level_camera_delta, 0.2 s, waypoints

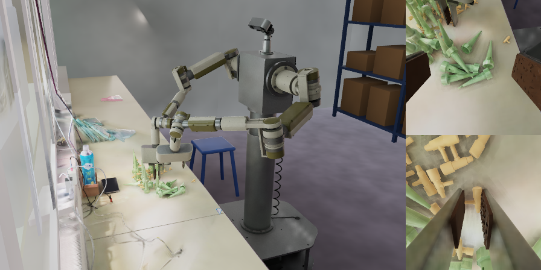R -236 875 1770, 0 100 0, 99 0 -12, 16. L -135 724 1578, -11 76 64, 98 -1 17, 84. Camera 888, 0 34 94, 100 0 0

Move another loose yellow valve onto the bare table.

R509487506500500500494 L499498498500500500500
